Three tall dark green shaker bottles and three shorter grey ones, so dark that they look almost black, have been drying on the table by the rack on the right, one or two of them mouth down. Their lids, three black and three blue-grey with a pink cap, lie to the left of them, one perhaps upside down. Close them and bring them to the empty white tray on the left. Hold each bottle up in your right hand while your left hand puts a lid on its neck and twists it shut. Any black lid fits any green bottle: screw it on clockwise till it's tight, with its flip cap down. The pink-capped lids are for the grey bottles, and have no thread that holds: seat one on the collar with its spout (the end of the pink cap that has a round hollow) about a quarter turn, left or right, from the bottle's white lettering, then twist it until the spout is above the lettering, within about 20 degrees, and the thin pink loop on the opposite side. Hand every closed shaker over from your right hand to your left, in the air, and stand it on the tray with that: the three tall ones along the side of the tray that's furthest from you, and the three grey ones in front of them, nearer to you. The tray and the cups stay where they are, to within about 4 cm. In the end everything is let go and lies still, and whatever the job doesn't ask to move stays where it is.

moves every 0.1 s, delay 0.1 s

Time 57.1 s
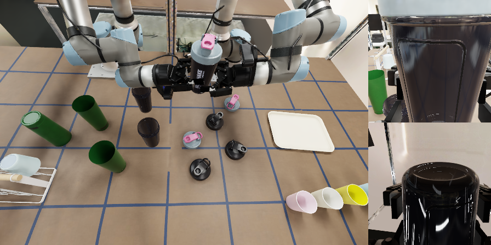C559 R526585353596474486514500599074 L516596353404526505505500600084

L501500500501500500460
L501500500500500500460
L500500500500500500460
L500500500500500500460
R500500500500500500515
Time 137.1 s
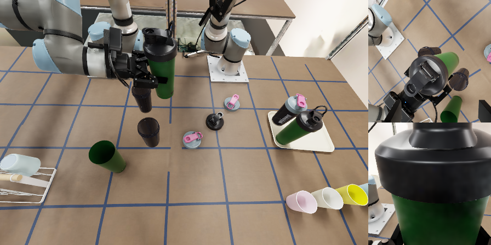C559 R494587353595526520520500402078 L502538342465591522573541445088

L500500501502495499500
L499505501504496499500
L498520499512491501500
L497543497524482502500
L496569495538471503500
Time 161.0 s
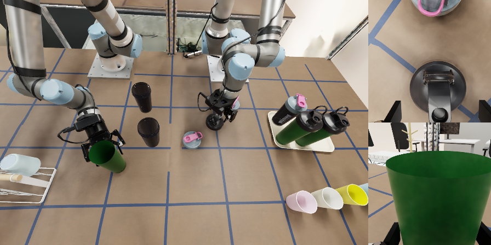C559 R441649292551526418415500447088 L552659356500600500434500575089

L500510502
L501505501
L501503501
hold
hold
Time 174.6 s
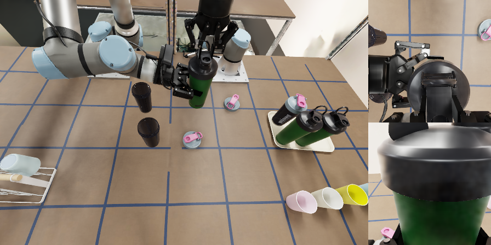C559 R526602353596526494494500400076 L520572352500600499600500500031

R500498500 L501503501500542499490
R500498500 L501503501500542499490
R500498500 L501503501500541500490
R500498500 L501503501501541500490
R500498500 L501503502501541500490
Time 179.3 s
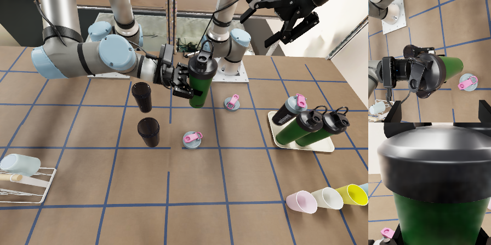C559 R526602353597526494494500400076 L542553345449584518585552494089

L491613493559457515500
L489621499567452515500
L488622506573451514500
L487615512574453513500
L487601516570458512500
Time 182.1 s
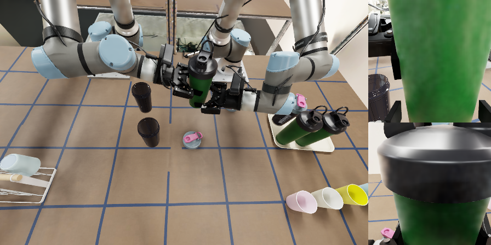C559 R526602353597526494494500400076 L517618354409528531531498595089

hold
hold
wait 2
L501499499500500500460
L501499499500500500460
L501499500500500500460
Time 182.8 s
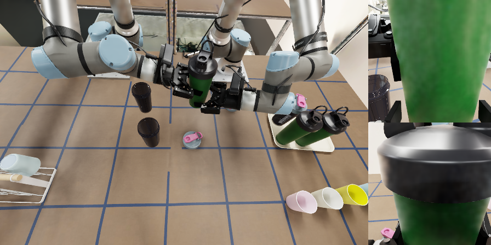C559 R526602353597526494494500400076 L517617354409529531531498595089

hold
L501500500500500500460
L500500500500500500460
L500500500500500500460
R500500500500500500514 L500500500500500500460
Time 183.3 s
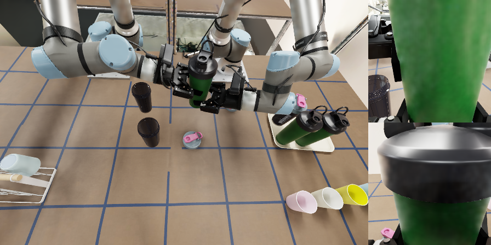C559 R526602353597526494494500400076 L517617354409528531531498595072

R500500500500500500513
R500500500500500500513
R500500500500500500513
R492494501501500500513 L508495500
R485489501 L515489499
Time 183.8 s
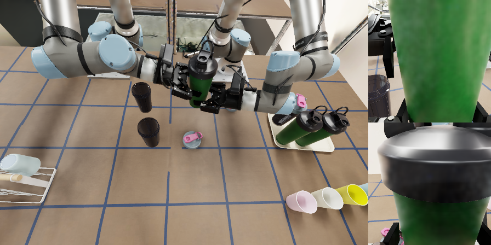C559 R526602353597526494494500400089 L517617354409528531531498595072

R472479502 L528479498
R461471502 L538471498
R467475502 L533475498
R476482502 L524481499
R486489501 L514489500
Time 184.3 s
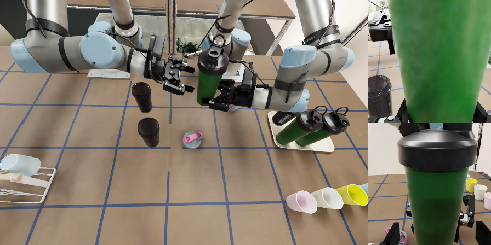C559 R518596353597526495494500400088 L525612354409528531531498595072

R493495501 L507494500
R496498501 L503497500
R498500500
hold
hold
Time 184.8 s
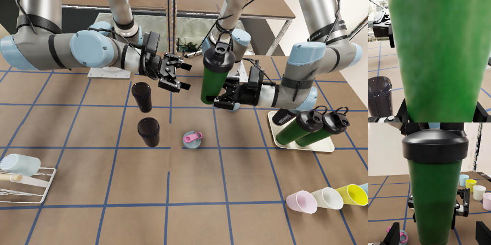C559 R515594353597526495494500400088 L528609354409528531531498595072

hold
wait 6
L505499495500498500490
L522496479500494500490
L549492456500486500490
L585487431500478500490
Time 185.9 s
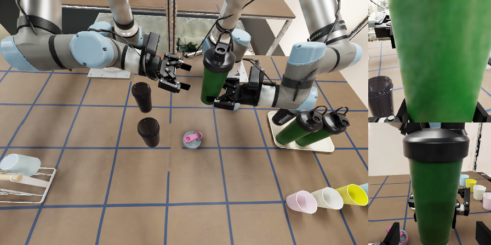C559 R515594353597526495494501400088 L529609352409529529530498595072

L624482412500469501490
L607485428500474501490
L638482424499469501490
L606487447499477500490
L642484444499470500490
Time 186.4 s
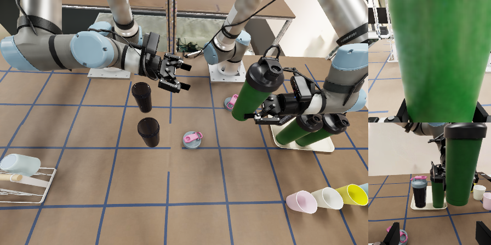C559 R515594353597526495494501400088 L560605330404528504504498600072

L611487460500477500490
L652484461500470501490
L619487473500476501490
L658484479499470501490
L623488487499477501490
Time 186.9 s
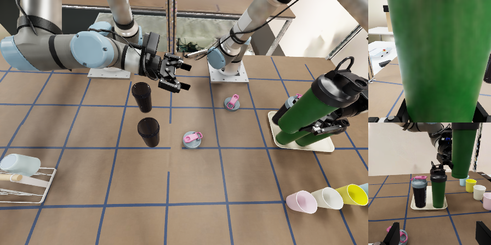C559 R515594353597526495494501400088 L598600317407528477476499597072

L657485497499471500490
L621489501499477500490
L649487513499472500490
L614490514500479500490
L634489525500475501490
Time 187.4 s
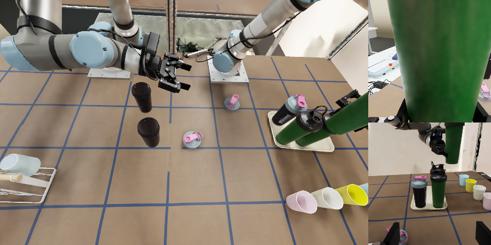C559 R515594353597526495494501400088 L639596316416527453451500587072

L600492522500482501490
L611491531499480501490
L606491534499480501490
L591492532499483500490
L566494525499487500490
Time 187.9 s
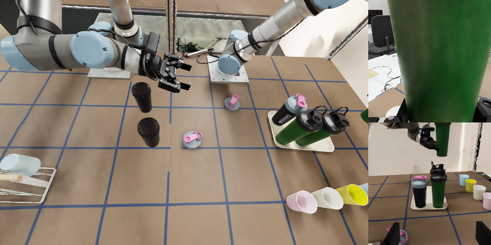C559 R515594353597526495494501400088 L673593324428526436433500575072

L541497517500492500490
L522499510500496500490
L512500505
L507500503
L504500502
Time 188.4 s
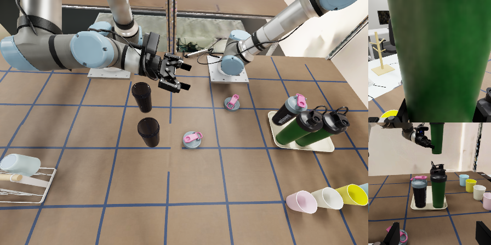C559 R516594353597526495494501400088 L685592329434526430427500569072

L503500501
hold
hold
hold
hold
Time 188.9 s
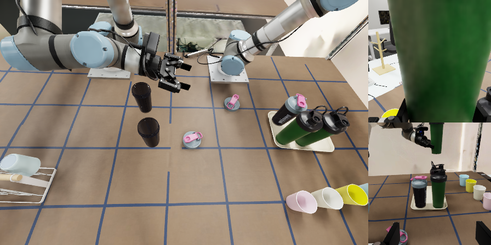C559 R516594353597526495494501400088 L686592329434526430427500568072

L501510499
L506536497
L512574496
L513615495
L511601496
L506623497
L498636500
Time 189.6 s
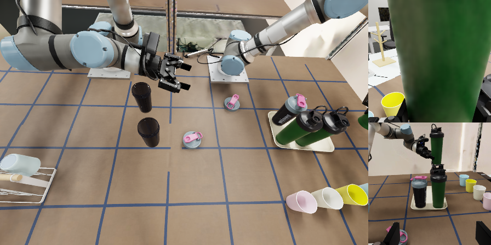C559 R515594353597526495494501400088 L690614328434526430427500569072

L496611500
L489617502
L485607504
L484591504
L486565503
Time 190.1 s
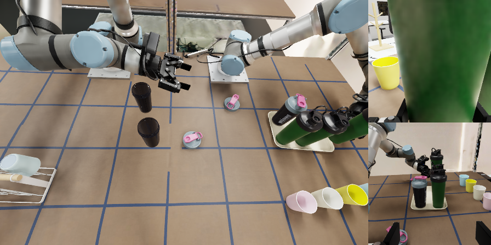C559 R515594353597526495494501400088 L689649328434526430427500569072

L490540502
L493521501
L496510500
L497505500
L498502499
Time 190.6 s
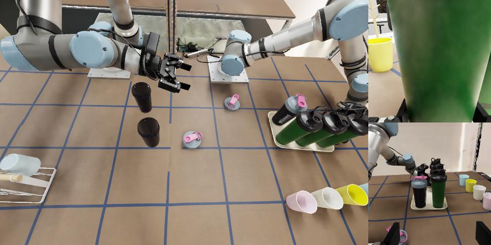C559 R515594353597526495494501400088 L686662329434526430427500569072

L498501499
hold
hold
hold
hold
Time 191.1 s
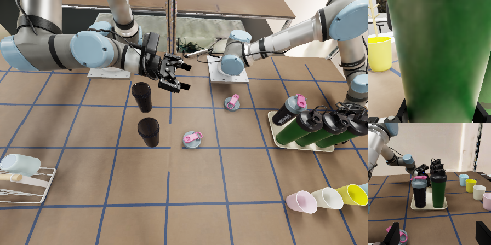C559 R515594353597526495494501400088 L686662329434526430427500569072

hold
L501499500500500500517
L501499500500500500517
L501499500500500500517
L501499500500500500517
L509489509500500500517
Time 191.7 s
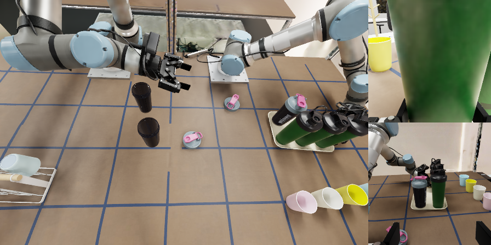C559 R515594353597526495494501400088 L686662329434526430427500569079

L516479517
L524461525501500498500
L529446531503500496500
L529434531508500491500
L528426530513500487500
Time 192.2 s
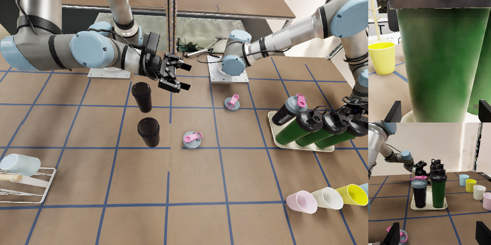C559 R515594353597526495494501400088 L691655334434527430427500569089

L525421528518500483500
L523419525521500480500
L521417523522499479500
L519416520523499478500
L517414518523499477500
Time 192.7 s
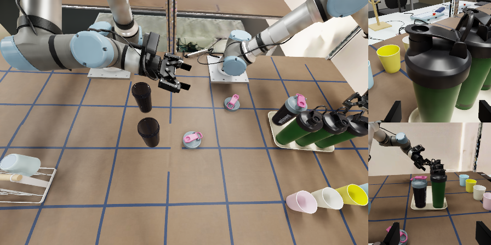C559 R515594353597526495494501400088 L698632342440549437427499569089

L515413516523500477500
L513413515523500477500
L512412513523500477500
L511412512523500477500
L510411512523499478500
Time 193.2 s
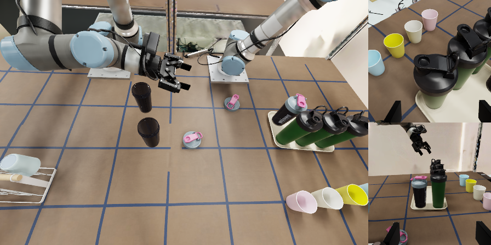C559 R515594353597526495494501400088 L703606347454575453427499569089

L507432509517499483500
L504453506511499488500
L502473504506500493500
L501486502503500496500
L500493501
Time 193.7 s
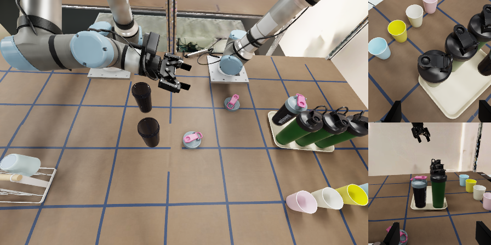C559 R515594353597526495494501400088 L705588349468588466427500568089

L500496501
L500498500
hold
hold
hold
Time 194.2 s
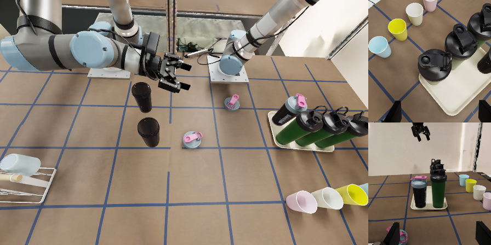C559 R515594353597526495494501400088 L705586349469589467427500568089

hold
R494504497500502501500
R477515487500507501500
R452531474500514501500
R424549464500523501500
R399563459500531500500
R415553468499526500500
R406558473499529500500
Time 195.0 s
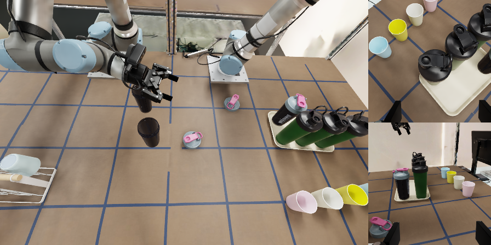C559 R499604345594526478477501403088 L705586349469589467427500568089

R403560480499531500500
R400561487500533500500
R408557493500531500500
R427544498500525500500
R452530501500517500500
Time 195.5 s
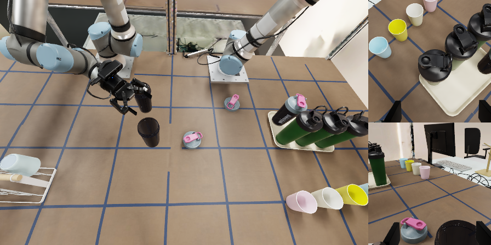C559 R471622339582526450448500415088 L705586349469589467427500568089

R472517501500510500500
R486509501500505500500
R493504501
R497502500
hold
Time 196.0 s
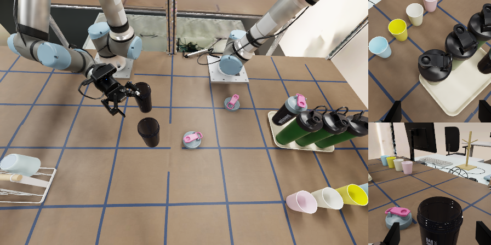C559 R461628339576526441439500421088 L705586349469589467427500568089

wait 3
R503505497
R510519487
R521537474
R533554461
R544564454
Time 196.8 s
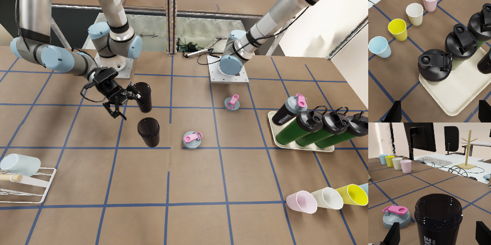C559 R463632336576526441438500421088 L705586349469589467427500568089

R548565455
R544554463
R532538475
R521523485
R511513492
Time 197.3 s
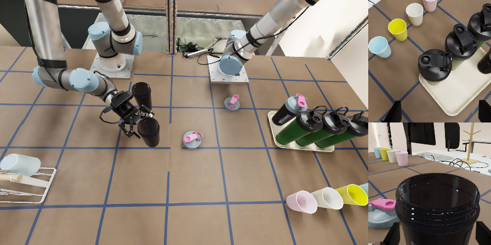C559 R475648324576526441438500421088 L705586349469589467427500568089

R506506496
R503503498
R502502499
hold
hold
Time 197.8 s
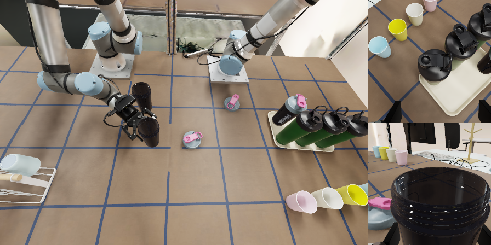C559 R477651323576526441438500421088 L705586349469589467427500568089

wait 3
L496501497
L486506486502501500500
L470514471504503500500
L448523452507505500500
L424533435509507500500
